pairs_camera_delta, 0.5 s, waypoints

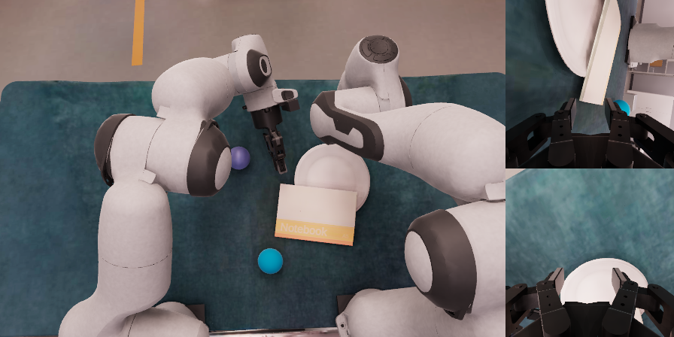R 225 -114 1099, 0 31 95, 89 43 -14, 58. L 70 -9 1151, 27 94 22, 16 18 -97, 36. Camera 1151, 0 -31 -95

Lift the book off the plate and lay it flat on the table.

R: position x=+0 y=+0 z=+0 rotation rx=+0.1 ry=+0.0 rz=+0.0 grip=+1 | L: position x=+9 y=+34 z=+17 rotation rx=-0.1 ry=+0.0 rz=-0.1 grip=+1
